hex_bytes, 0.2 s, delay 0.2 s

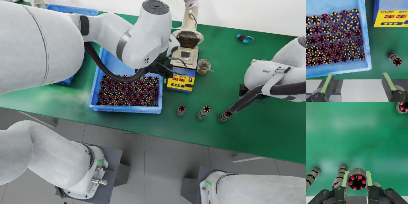R 425 691 322, -2 100 -2, 98 2 -20, 35. L 2 618 379, -2 100 0, 99 2 -17, 91. Camera 831, 0 91 40, 100 0 0

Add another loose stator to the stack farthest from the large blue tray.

74B7617EC7FE8007E4FED84569280880080080000E
